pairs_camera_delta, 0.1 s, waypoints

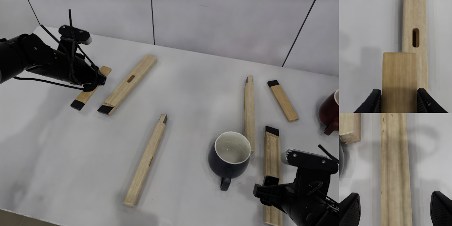R 233 151 570, 8 -5 100, 98 20 -7, 59. L -183 -89 695, 36 8 93, 87 32 -37, 28. Camera 625, 0 -55 -83

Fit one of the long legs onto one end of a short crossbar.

R: position x=+1 y=+6 z=+31 rotation rx=+0.7 ry=+2.1 rz=-3.0 grip=+1 | L: position x=+0 y=+0 z=+0 rotation rx=+0.5 ry=+0.0 rz=-0.2 grip=-28
